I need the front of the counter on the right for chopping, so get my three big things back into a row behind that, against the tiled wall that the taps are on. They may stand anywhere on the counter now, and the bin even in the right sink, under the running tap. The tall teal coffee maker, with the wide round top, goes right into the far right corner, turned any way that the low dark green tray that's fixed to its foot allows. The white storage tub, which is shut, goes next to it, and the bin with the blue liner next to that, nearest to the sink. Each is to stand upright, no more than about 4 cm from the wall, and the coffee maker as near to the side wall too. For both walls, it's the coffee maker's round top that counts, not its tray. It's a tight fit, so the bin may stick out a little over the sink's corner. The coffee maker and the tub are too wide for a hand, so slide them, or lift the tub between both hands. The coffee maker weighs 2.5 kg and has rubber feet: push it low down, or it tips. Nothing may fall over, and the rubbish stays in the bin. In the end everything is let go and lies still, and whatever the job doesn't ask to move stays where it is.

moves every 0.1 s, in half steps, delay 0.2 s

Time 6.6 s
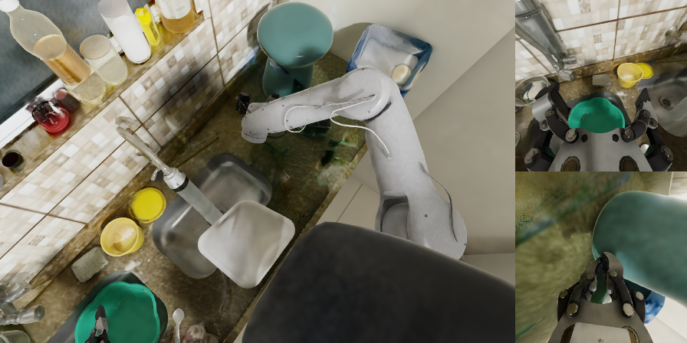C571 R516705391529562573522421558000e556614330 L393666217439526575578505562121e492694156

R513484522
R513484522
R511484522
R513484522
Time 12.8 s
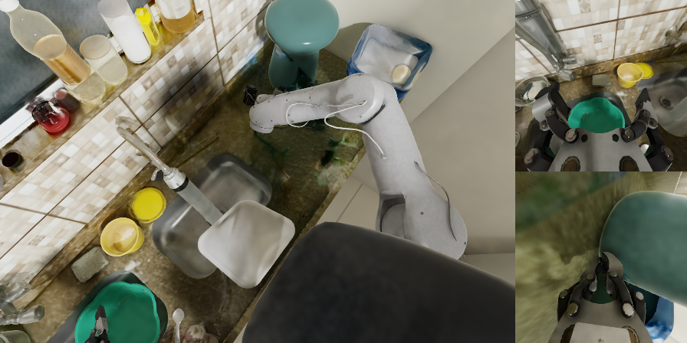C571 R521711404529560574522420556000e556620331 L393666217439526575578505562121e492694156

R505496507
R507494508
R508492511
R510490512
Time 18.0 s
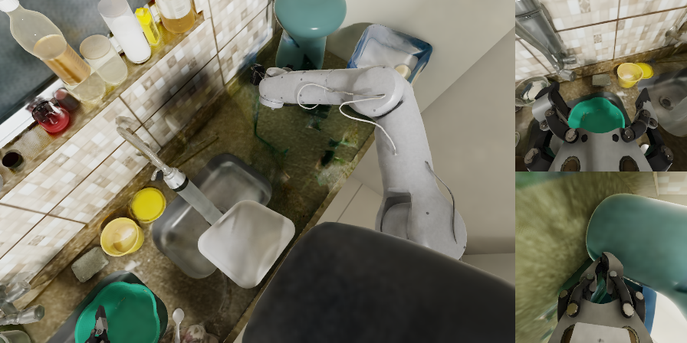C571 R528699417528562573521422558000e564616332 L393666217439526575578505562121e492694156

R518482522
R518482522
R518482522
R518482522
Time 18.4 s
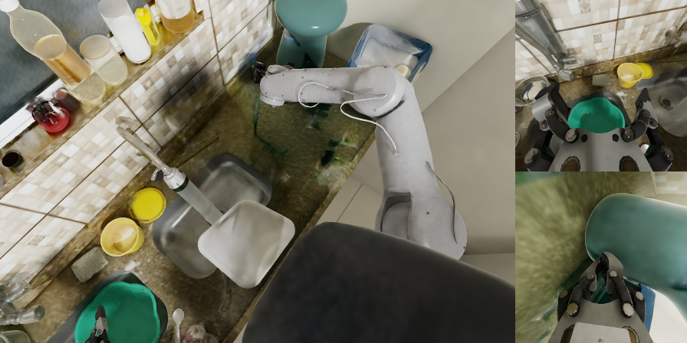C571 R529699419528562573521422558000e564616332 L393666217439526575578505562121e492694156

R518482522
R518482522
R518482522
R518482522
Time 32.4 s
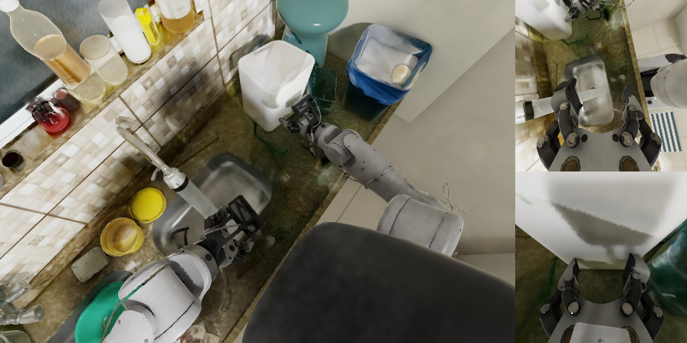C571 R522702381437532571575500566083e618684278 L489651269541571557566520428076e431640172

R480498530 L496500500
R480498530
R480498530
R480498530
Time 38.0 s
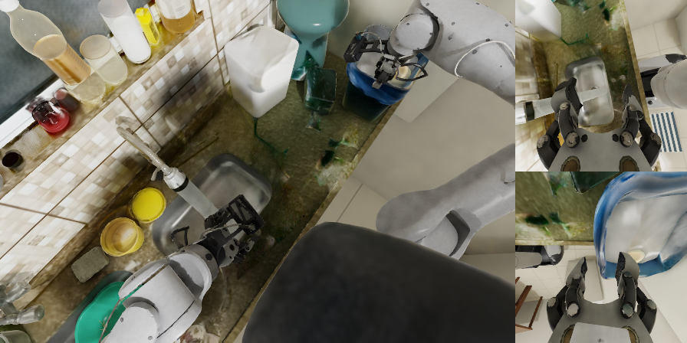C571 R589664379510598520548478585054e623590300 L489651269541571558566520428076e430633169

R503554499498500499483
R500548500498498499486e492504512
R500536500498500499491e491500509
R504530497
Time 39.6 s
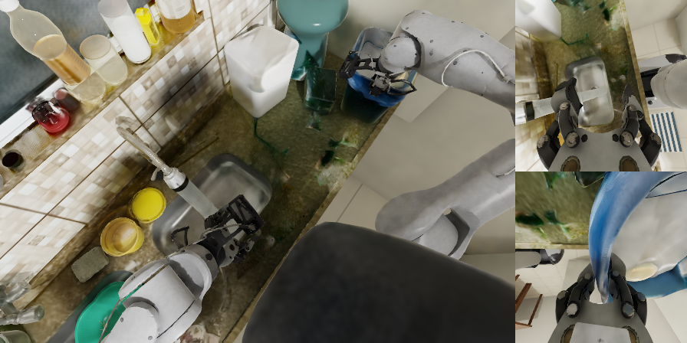C571 R589673376511598516547481586009e621589301 L489651269541571558566520428076e430633169

R500486509
R500486509
R500486509
R500486509
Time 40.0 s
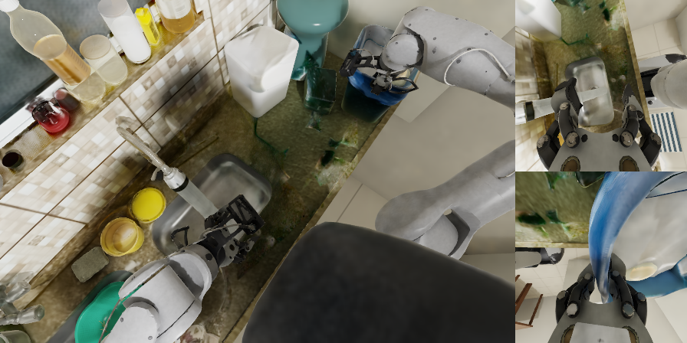C571 R589672376511598517548480586009e621588300 L489651269541571558566520428076e430633169

R501490507
R502494505
R501496503
hold
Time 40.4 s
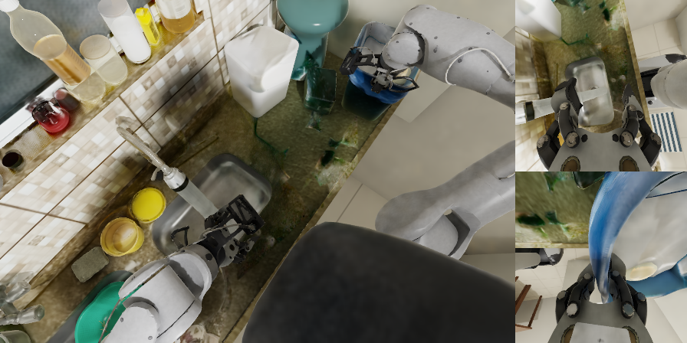C571 R589671377511598518548479585009e621588300 L489651269541571558566520428076e430633169

hold
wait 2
R500466496
R499430488
R495410484
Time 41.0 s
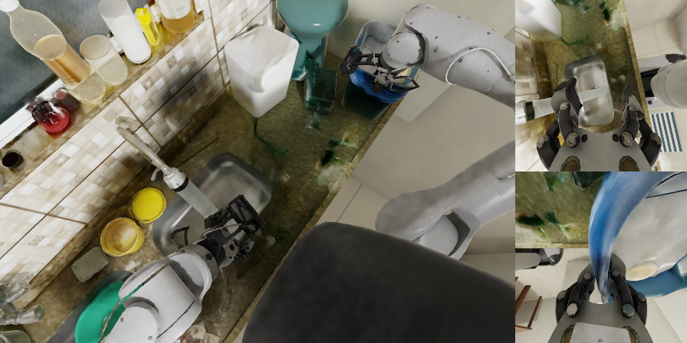C571 R589669377512598518548479585009e621586298 L489651269541571558566520428076e430633169

R493412483502498501491e473444461
R480436469500488500491e469442455
R473452457502484496491
R480478465499488497491
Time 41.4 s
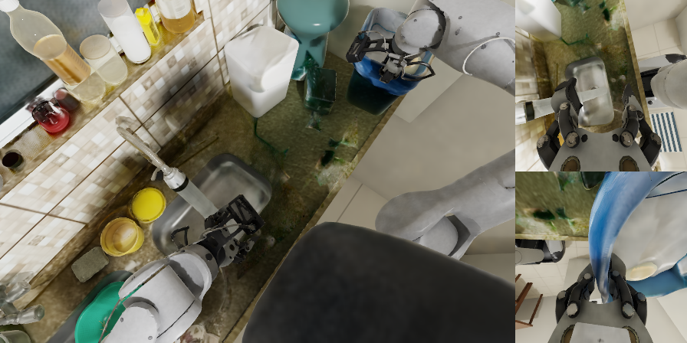C571 R587652373510598519545478587009e619580293 L489651269541571558566520428076e430633169

R470494462498484499491
R460502451498478499491e488476467
R450504443499474502491e488474462
R455502443500476500491
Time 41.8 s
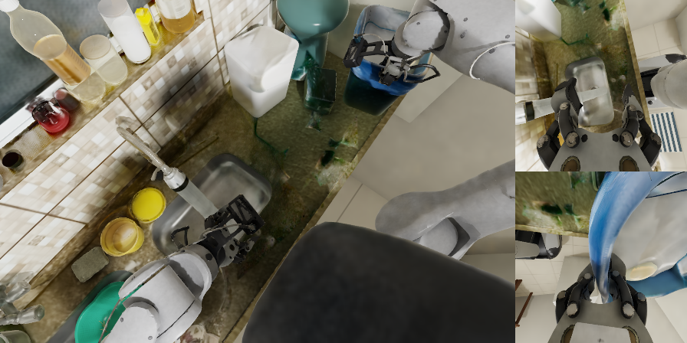C571 R580650365508598520534478592009e617575286 L489651269541571558566520428076e430633169

R457502442499476497491
R453502442498476499491
R450502443499474502491
R449504442499474502491
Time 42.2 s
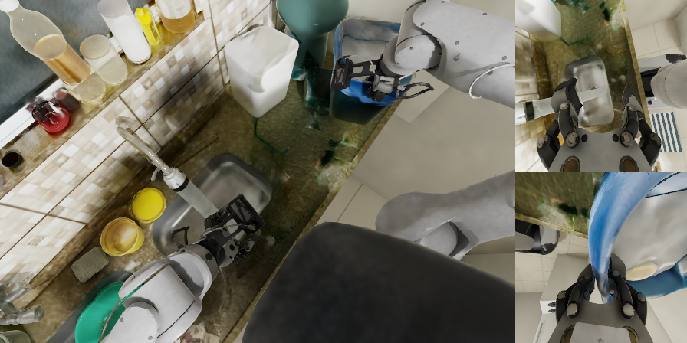C571 R571650354505598521518478596009e617572280 L489651269541571558566520428076e430633169

R448504444500474500491
R449506447498474499491
R444508447497474501491
R445508450499474502491
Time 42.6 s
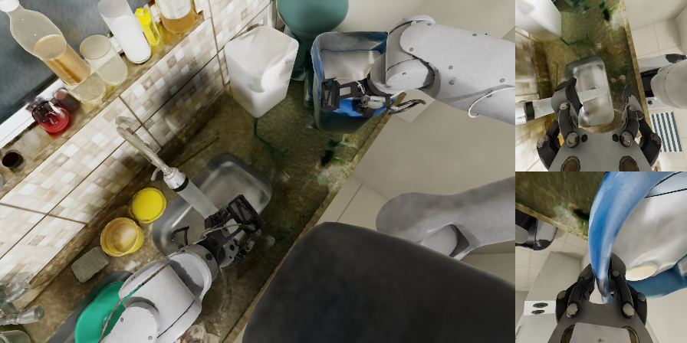C571 R561650343502597522501478597009e618572278 L489651269541571558566520428076e430633169

R441510452497474501491
R438512455498474499491
R439514458498474499491
R439516456497474501491
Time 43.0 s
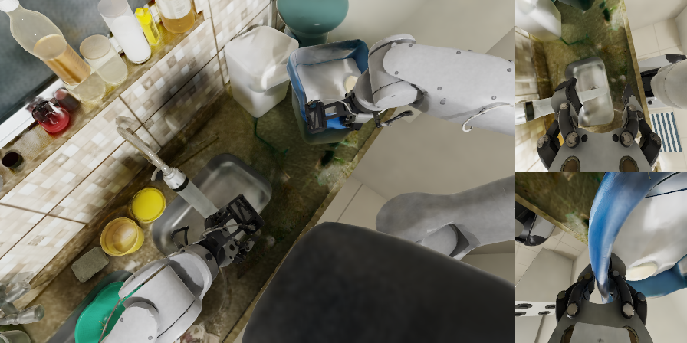C571 R550651335497597523484477596009e616572279 L489651269541571558566520428076e430633169

R437516457497472501491
R438516459498474499491
R439516460498474499491
R438518459496474498491
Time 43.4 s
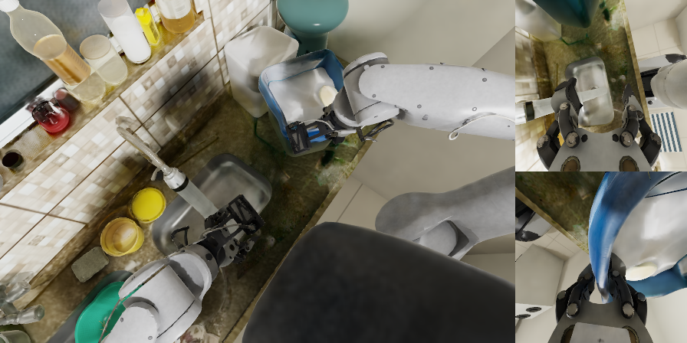C571 R537653327493597522467477592009e612570283 L489651269541571558566520428076e430633169

R438518459496474498491
R437518466498474499491
R435518474498474499491e454500546
R443518480498478499491e458502544
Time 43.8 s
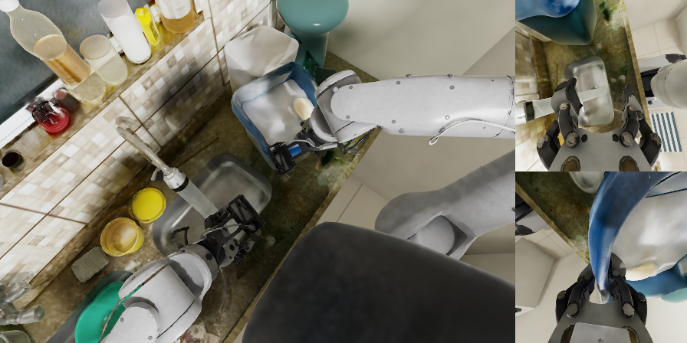C571 R525656319490597520450478584009e604568290 L489651269541571558566520428076e430633169

R443526493497478501491
R439534505497478501491
R450530506496484500491
R456534516496486498491
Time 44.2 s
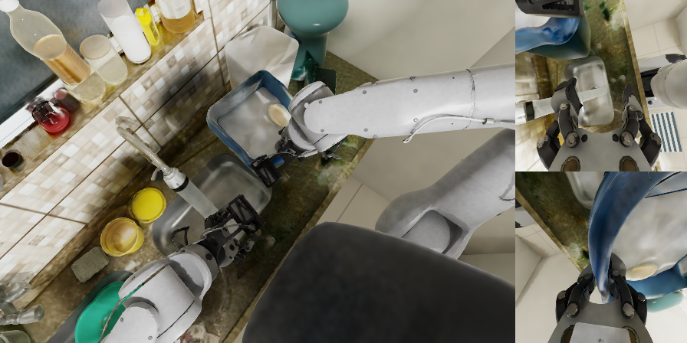C571 R512660318486597519437477574009e594569297 L489651269541571558566520428076e430633169

R452536532498486499491
R453536535497488501491
R457536536496490500491e461534550
R459534546496492500491e461536550
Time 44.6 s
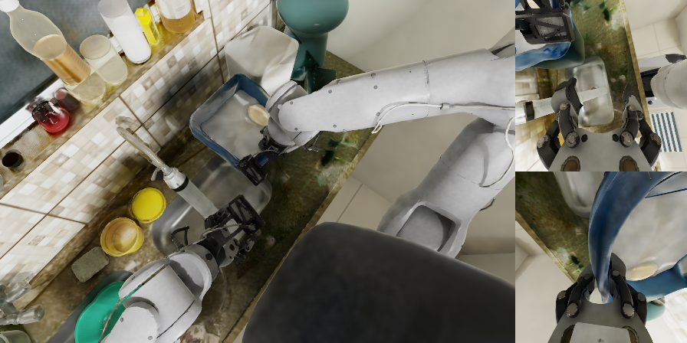C571 R503666324485597517429477567009e585572305 L489651269541571558566520428076e430633169

R468524536
R475518541
R474514552498498499491
R481508542
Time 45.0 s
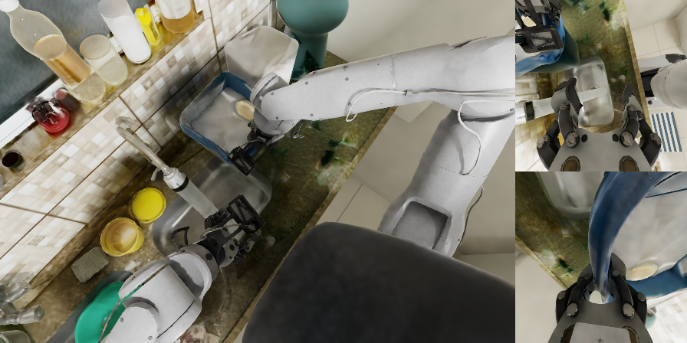C571 R496670331484598515426478564009e578576312 L489651269541571558566520428076e430633169

R485508533
R485510530
R483508538e487524520
R488506528e492520516
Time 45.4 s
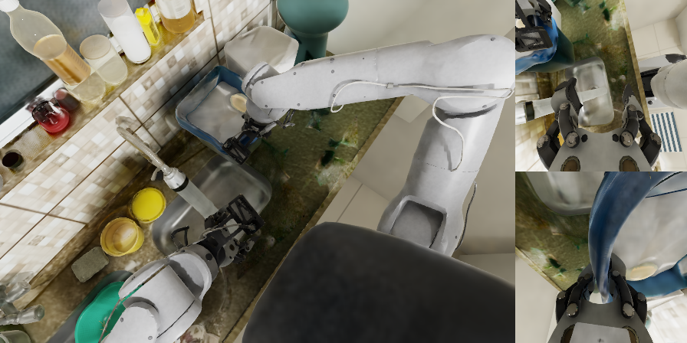C571 R492672340484598515426478563009e574579315 L489651269541571558566520428076e430633169

R492512516
R496518512
R498518508
R498512504
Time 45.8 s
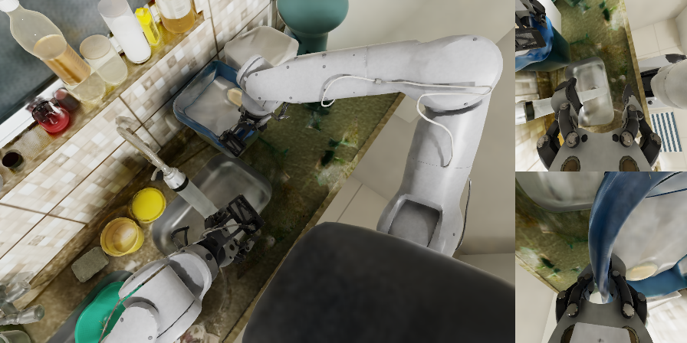C571 R490674344485598516425478563009e572582317 L489651269541571558566520428076e430633169

R499510502
R499512502
R500516500
R501518498
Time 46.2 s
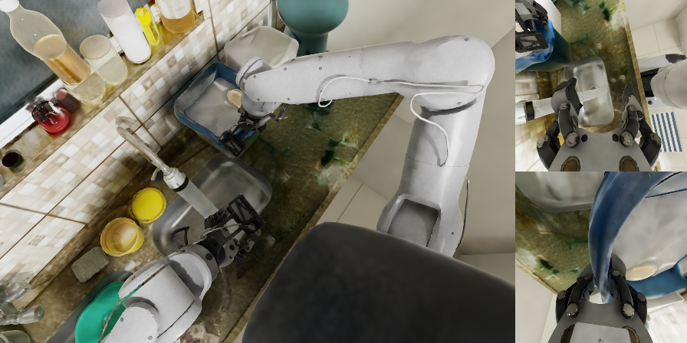C571 R490676345485598516426478563009e571583318 L489651269541571558566520428076e430633169

R503512499
R505510498
R505510498
R505510498
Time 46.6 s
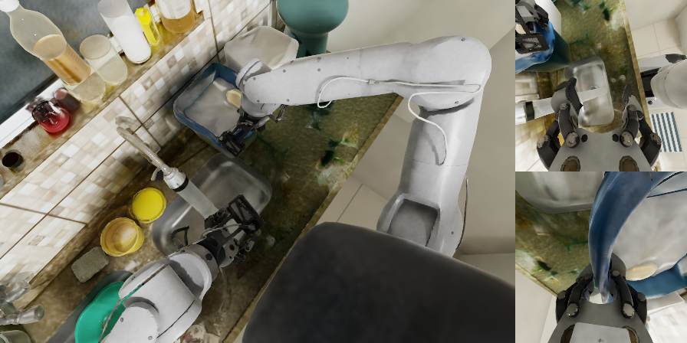C571 R489677345484597516426477563009e571584318 L489651269541571558566520428076e430633169

R505510498
R505510498
R504508497
R504508497
R504508497
R504508497
R504508497
R505508498
R505508498
R504508497
R504508497
R504508497498502499540
R504508497498502499540
R507508495496500498537
R506504496498500499518
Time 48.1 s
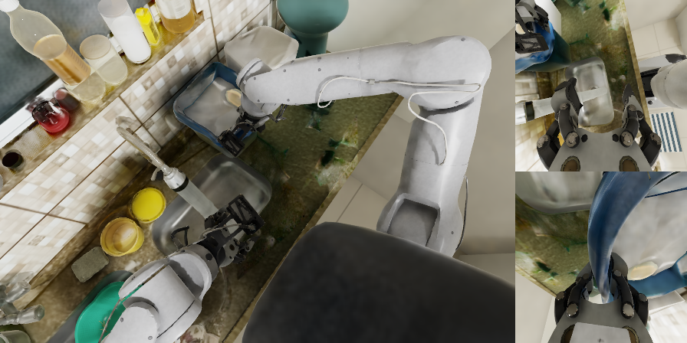C571 R489677346483597516427477564036e571584319 L489651269541571558566520428076e430633169

R504502497498500499506
hold
hold
hold
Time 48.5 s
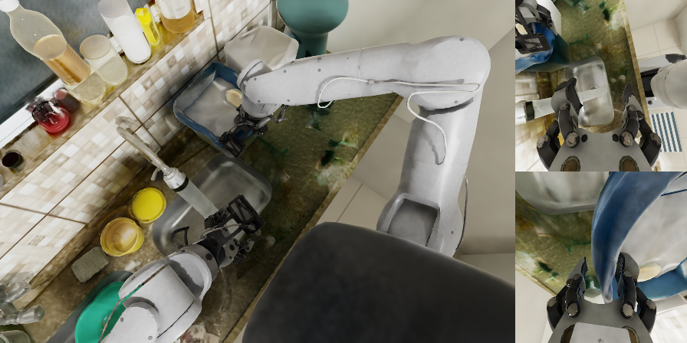C571 R490678345484598515426478564053e571584318 L489651269541571558566520428076e430633169

hold
R502464501
R504428497
R499404502
R499402502
R504408500504500502507
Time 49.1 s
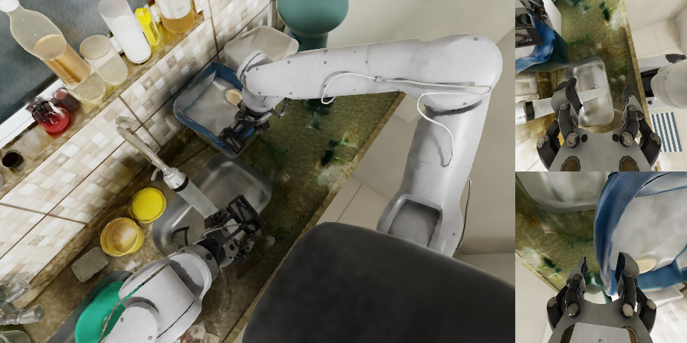C571 R491667344485598514426480564053e573580316 L489651269541571558566520428076e430633169

R509414496504500502507e524478479
R522436484502500501528e535486484
R527454473501500503525
R534464468501500503540
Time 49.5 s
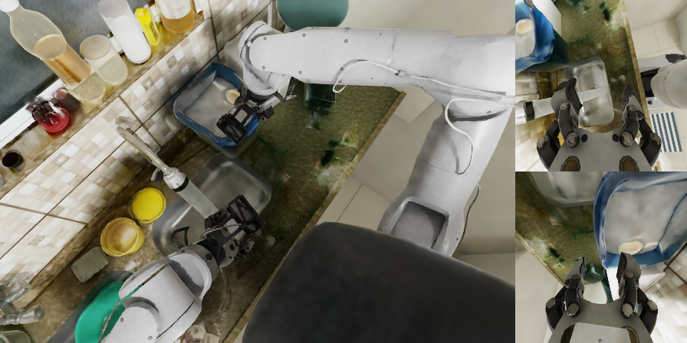C571 R493651343485598515426479564067e578575311 L489651269541571558566520428076e430633169

R538464470502500501528
R524476483500500500517
R507490495e513506505
Re506510510
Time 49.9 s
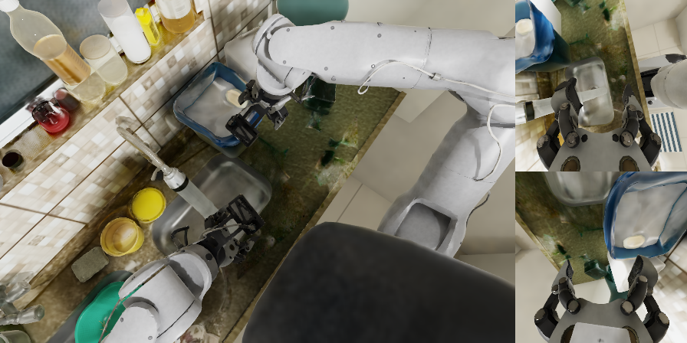C571 R499645337484598515427478564107e584573307 L489651269541571558566520428076e430633169

hold
hold
hold
hold
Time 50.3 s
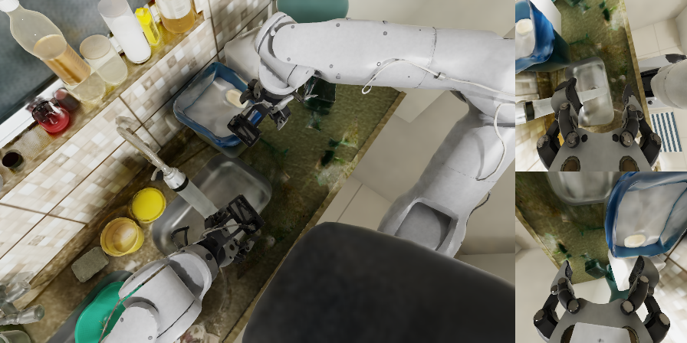C571 R500645337484598515426478564108e585574308 L489651269541571558566520428076e430633169

hold
hold
hold
hold
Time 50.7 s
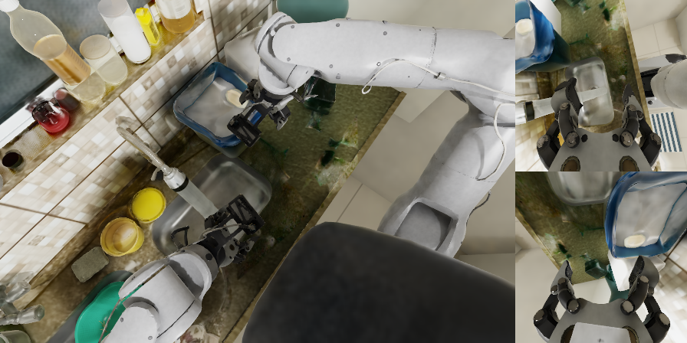C571 R500645337484598515426478564108e585574308 L489651269541571558566520428076e430633169

hold
hold
hold
hold
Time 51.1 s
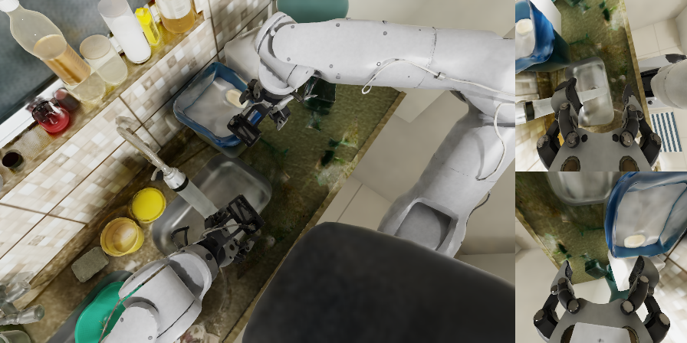C571 R500645337484598515426478564108e585574308 L489651269541571558566520428076e430633169

hold
hold
hold
hold
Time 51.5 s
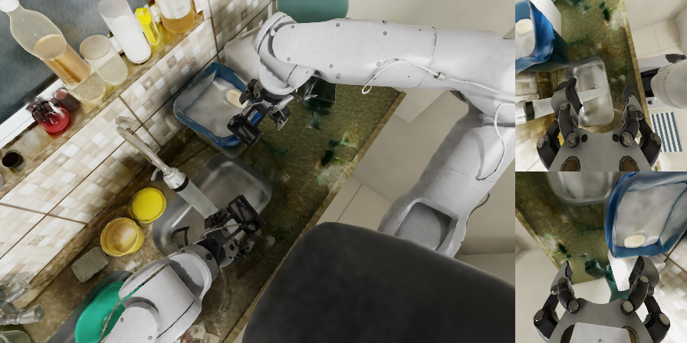C571 R500645337484598515426478564108e585574308 L489651269541571558566520428076e430633169

done
